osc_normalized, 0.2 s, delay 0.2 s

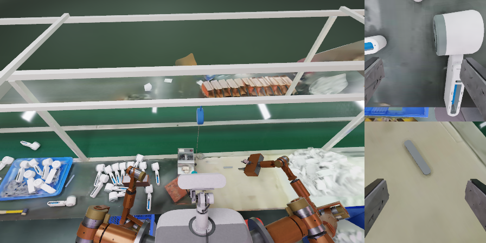R 465 -374 99, 36 51 -78, 85 -53 5, 55. L 330 345 115, 5 0 -100, 1 -100 0, 52. Camera -113 63 1297, 65 -1 -76, -3 -100 -1

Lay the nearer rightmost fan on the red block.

[0.047, 0.093, -0.009, -0.143, 0.073, 0.306, -0.03, -0.075, -0.102, -0.003, -0.002, 0.044, 0.002, 0.00]
